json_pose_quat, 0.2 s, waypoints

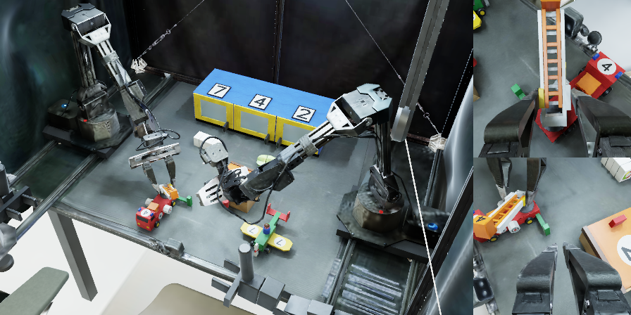R -170 -33 133, 38 70 -60, 87 -48 -1, 5. L -176 105 76, -53 -61 -58, -75 66 -1, 35. Camera -963 -468 1076, 67 30 -68, 41 -91 0
{"right": {"position": [-0.170, -0.033, 0.133], "rotation": [0.229, -0.773, -0.453, -0.381], "gripper": 0.005}, "left": {"position": [-0.176, 0.105, 0.076], "rotation": [0.415, 0.363, -0.812, 0.192], "gripper": 0.035}}

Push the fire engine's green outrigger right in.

{"right": {"position": [-0.164, -0.033, 0.095], "rotation": [0.220, -0.761, -0.440, -0.423], "gripper": 0.003}, "left": {"position": [-0.175, 0.104, 0.074], "rotation": [0.411, 0.316, -0.839, 0.167], "gripper": 0.000}}
